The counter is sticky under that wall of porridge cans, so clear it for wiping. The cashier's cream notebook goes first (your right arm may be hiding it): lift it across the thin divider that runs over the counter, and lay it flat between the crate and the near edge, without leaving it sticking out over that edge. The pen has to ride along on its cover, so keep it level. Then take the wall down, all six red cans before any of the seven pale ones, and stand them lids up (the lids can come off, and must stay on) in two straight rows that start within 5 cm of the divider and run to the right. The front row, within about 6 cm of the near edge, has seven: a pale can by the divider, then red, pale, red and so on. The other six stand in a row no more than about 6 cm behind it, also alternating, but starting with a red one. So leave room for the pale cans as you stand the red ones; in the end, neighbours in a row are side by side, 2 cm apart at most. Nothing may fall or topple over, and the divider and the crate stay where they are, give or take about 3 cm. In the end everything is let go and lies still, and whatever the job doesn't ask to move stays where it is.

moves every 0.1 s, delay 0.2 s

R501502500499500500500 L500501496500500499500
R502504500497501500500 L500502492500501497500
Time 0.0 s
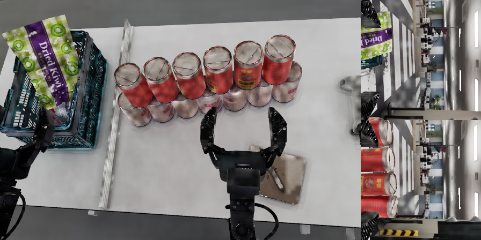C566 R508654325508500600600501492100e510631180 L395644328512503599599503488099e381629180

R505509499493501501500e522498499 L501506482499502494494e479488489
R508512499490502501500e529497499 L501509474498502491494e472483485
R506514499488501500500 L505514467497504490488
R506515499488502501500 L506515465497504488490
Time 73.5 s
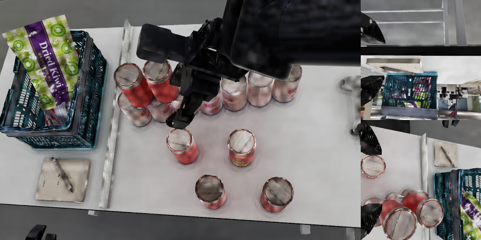C566 R471657329446584503507501600082e549550277 L380710267507531595502405531054e353614177

R499499526
R498503520
R498505516
R499506513
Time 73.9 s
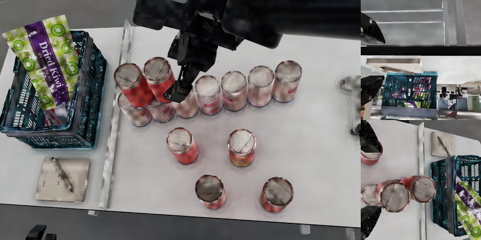C566 R470653341446584504507500600086e544550280 L380710267507531595502405531054e353614177

R499505511
R498504509
R498503507
R498502507
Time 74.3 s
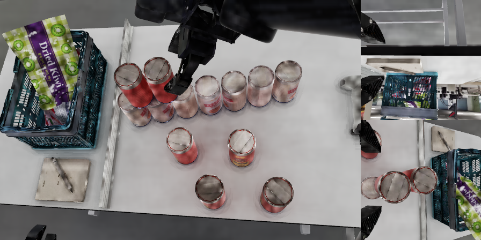C566 R470655346446584504508500600086e541553282 L380710267507531595502405531054e353614177

R498502507
R498503507
R499502505
R499501502
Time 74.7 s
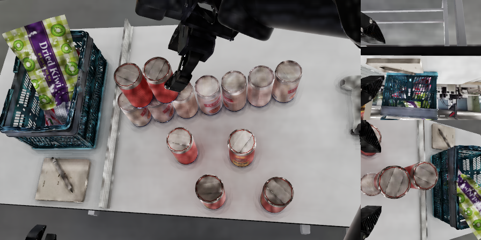C566 R470657348446584504508500600086e539555283 L380710267507531595502405531054e353614177

hold
R498499501
R498499501
R498499501
hold
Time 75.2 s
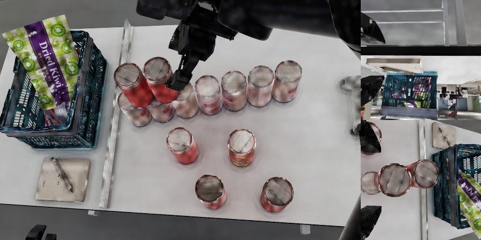C566 R470657349446584504508500600086e538555284 L380710267507531595502405531054e353614177

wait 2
R497504501
R494509501
R488520501
R483528502
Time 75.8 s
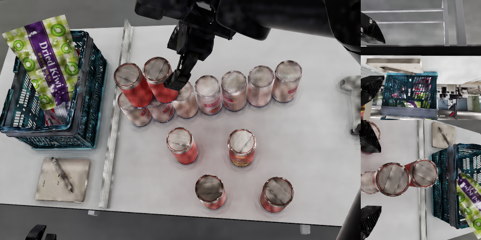C566 R469658349446584504507499600086e537557284 L380710267507531595502405531054e353614177

R488520500
R491517500
R490517503
R490515499
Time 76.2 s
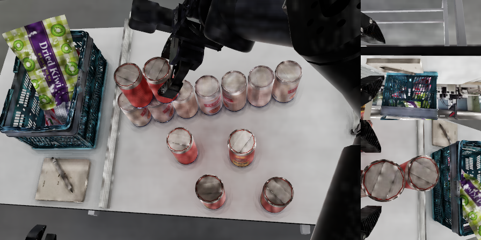C566 R464666349446584504507499600086e532562287 L380710267507531595502405531054e353614177

R495509500499501500495
R497505502500501500495
R498503500500500500463
R499502500500500500465
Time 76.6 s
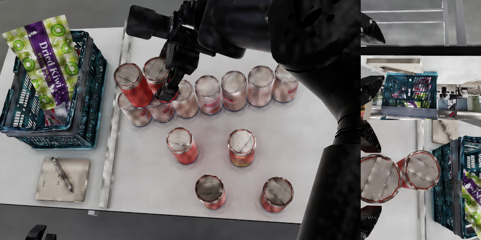C566 R461671350446584504507500600084e529566288 L380710267507531595502405531054e353614177

R500500501500500500473
R500500500500500500484
R500500500500500500484
R500500500500500500484
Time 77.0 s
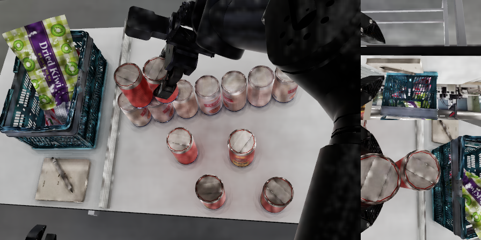C566 R460672350446584504507500600064e529566288 L380710267507531595502405531054e353614177

R502498500
R503495500
R505488500
R507482502
R506481504
R504484503
R502491502
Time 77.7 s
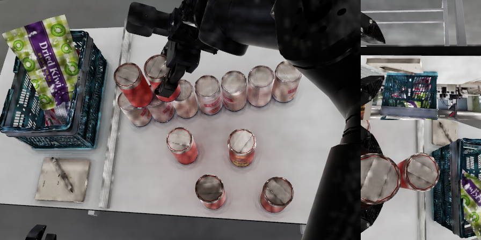C566 R462668349447584504507500600064e531564287 L380710267507531595502405531054e353614177

R501495501
R500497501
R500497502
R500497502
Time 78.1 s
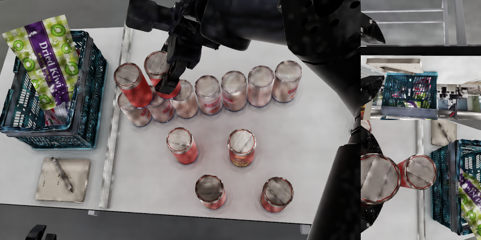C566 R463666350447584504507500600064e532562287 L380710267507531595502405531054e353614177

R500497502
R500498501
hold
hold
hold
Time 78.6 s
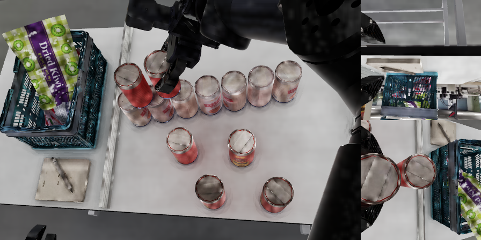C566 R463665350446584504507500600064e532561287 L380710267507531595502405531054e353614177

hold
R500500496
R501500492
R501500481
R501500473
R497500465
R495500463
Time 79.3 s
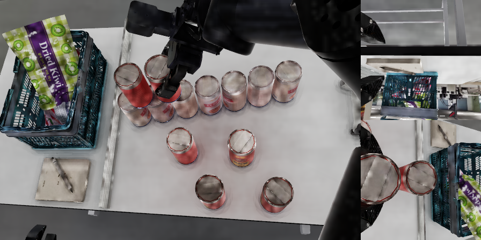C566 R463665345446584505508499600064e535559285 L380710267507531595502405531054e353614177

R494501465
R493501465
R492501464
R490501462
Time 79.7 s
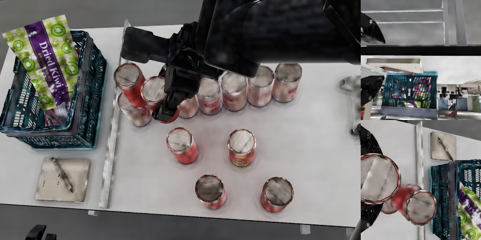C566 R462665332446584505508499600064e541555282 L380710267507531595502405531054e353614177

R493501474
R492501474
R490501471
R486502462
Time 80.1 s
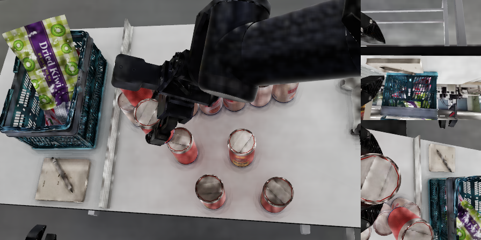C566 R459665320446584505508499600064e544553281 L380710267507531595502405531054e353614177

R490501474
R490502475
R489503472
R486504464
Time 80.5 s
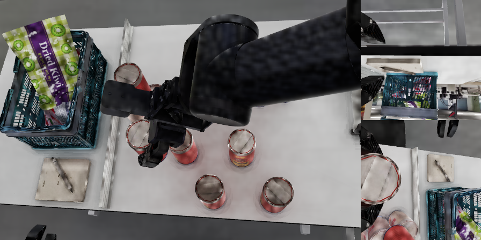C566 R455666308447584504508500600064e544553280 L380710267507531595502405531054e353614177

R487512466
R487519468
R491516476
R494522483
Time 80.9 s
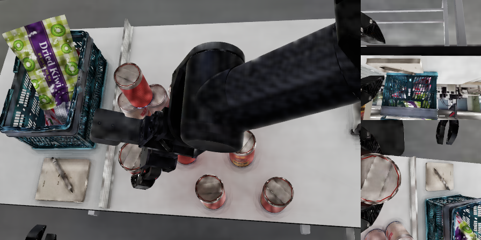C566 R451669297447584505508499600064e544555281 L380710267507531595502405531054e353614177

R495530490
R498527490
R499528493
R498532498
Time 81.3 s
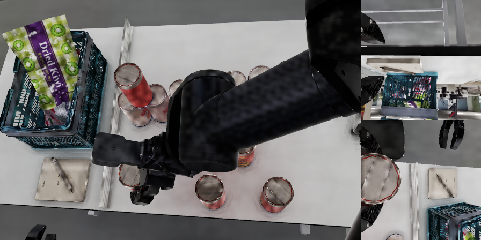C566 R449678292446584505508499600064e541562283 L380710267507531595502405531054e353614177

R500533497
R500528497
R499523498
R499520497
